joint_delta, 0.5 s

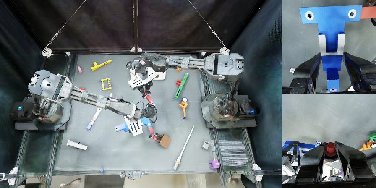R joints -16 18 -7 12 83 41, 65 -43 153, -21 -3 -98, 52 -85 -9, 16. L joints -11 25 -4 0 69 -32, -88 28 84, 0 0 -100, -94 -35 0, 44. Camera -319 -5 974, 41 -2 -91, -2 -100 2

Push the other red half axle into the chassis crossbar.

R488582448505502552484 L500500500500500500456
